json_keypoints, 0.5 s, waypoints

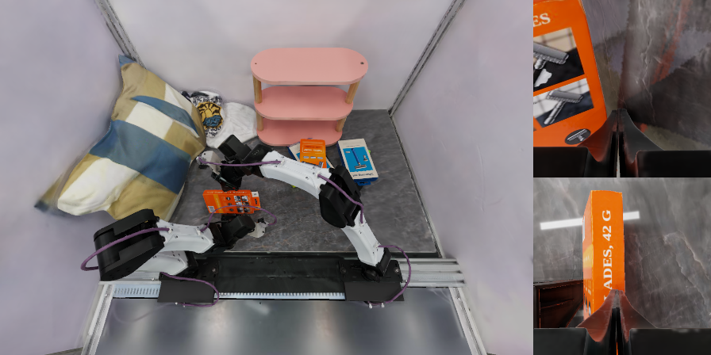R 262 192 123, -2 70 -72, 99 -8 -11, 0. L 205 180 12, 72 -9 -69, -69 1 -72, 0. Camera -113 17 855, 50 3 -87, 1 -100 -3
{"right": {"points": [265.1, 107.8, 209.2, 252.2, 192.3, 124.5, 272.1, 190.8, 122.3]}, "left": {"points": [119.3, 190.4, 95.0, 198.4, 179.9, 4.8, 212.3, 179.6, 19.2]}}

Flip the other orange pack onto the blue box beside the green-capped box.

{"right": {"points": [248.4, 103.5, 200.5, 227.7, 183.1, 112.5, 247.3, 181.8, 108.9]}, "left": {"points": [125.6, 190.3, 101.9, 199.4, 180.1, 7.4, 214.1, 179.8, 21.0]}}
